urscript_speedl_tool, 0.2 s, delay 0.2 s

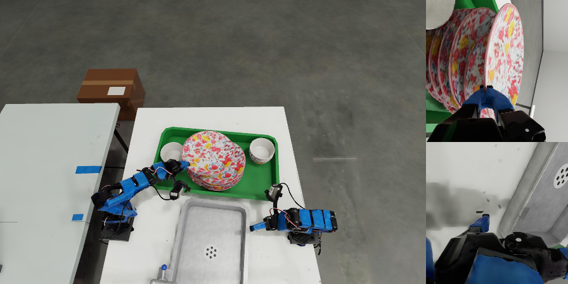R 165 883 189, -52 85 3, -82 -49 -29, 116. L -103 778 391, 73 44 52, 35 -90 26, 2. Camera 934, -1 85 53, 100 1 0

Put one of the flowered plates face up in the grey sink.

speedl(in_tool([0.000, 0.000, 0.000, 0.00, 0.00, 0.00]), a=5) # right
rq_move(0) # right
speedl(in_tool([0.002, 0.000, 0.001, -0.13, 0.00, 0.00]), a=5) # left
rq_move(255) # left
